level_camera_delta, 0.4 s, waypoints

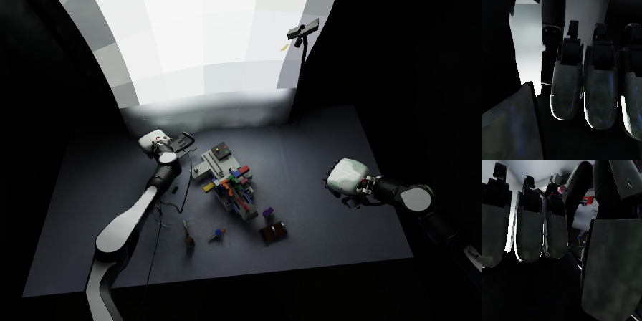R 296 758 254, -39 81 -43, 62 -12 -78, 7, tips 51 89 62, 56 59 68, 21 75 0, 32 74 -16, 44 72 -32. L -276 897 473, 37 84 39, -71 -1 70, 39, tips 36 -105 68, 39 -44 76, 15 -76 5, 31 -74 -7, 46 -73 -20. Camera 953, 0 89 45, 100 0 0

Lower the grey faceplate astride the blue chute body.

R500500500500500500499t500501500i500499500 L546398469503528532461m500500500
